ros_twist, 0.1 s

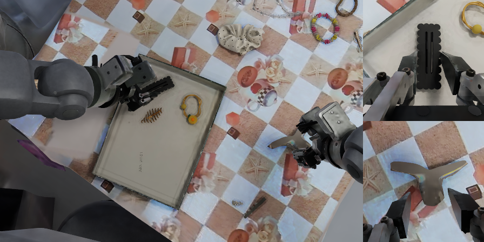R 351 -278 55, 13 18 -98, 78 -63 -1, 48. L 407 68 32, 34 -41 -85, -76 -65 0, 28. Camera 145 -57 1107, 19 4 -98, 23 -97 0

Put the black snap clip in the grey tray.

right_twist: {linear: {x: 0.012, y: 0.008, z: -0.030}, angular: {x: 0.00, y: 0.00, z: 0.00}}
right_gripper: {position: 0.048}
left_twist: {linear: {x: -0.002, y: 0.000, z: -0.021}, angular: {x: 0.00, y: 0.00, z: 0.00}}
left_gripper: {position: 0.018}
